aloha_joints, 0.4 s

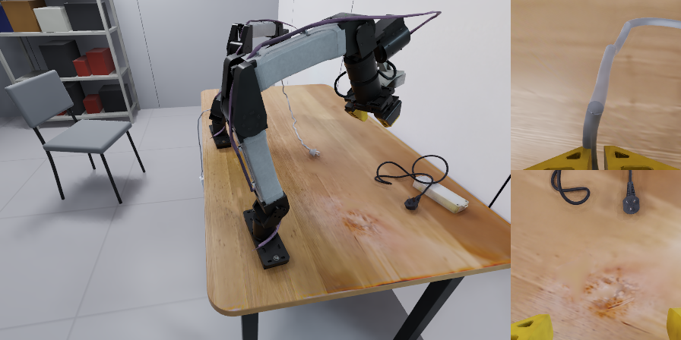R joints 4 74 90 -74 -2 -16, 291 -283 312, 54 7 -84, 31 -94 12, 56. L joints 34 120 119 -78 -2 38, 364 563 183, 14 14 -98, -6 -99 -15, 5. Camera -176 -779 585, 25 78 -57, 95 -30 1
[0.597, 2.092, 2.076, -1.358, -0.032, 0.671, 0.06, 0.068, 1.288, 1.578, -1.291, -0.036, -0.273, 0.59]

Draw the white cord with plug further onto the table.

[0.397, 2.162, 2.243, -1.035, 0.010, 0.493, 0.00, 0.365, 1.297, 1.480, -1.029, 0.054, -0.509, 0.59]
